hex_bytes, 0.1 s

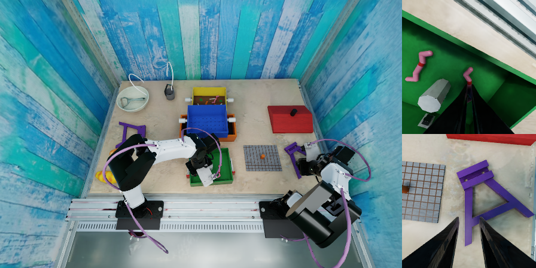R 433 800 297, -5 86 50, 100 0 9, 32. L -20 833 271, 9 99 -12, -86 1 -51, 7. Camera 852, -2 87 49, 100 2 0

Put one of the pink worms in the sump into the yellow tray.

800800800800800800A6680E7FA788800800800EE6
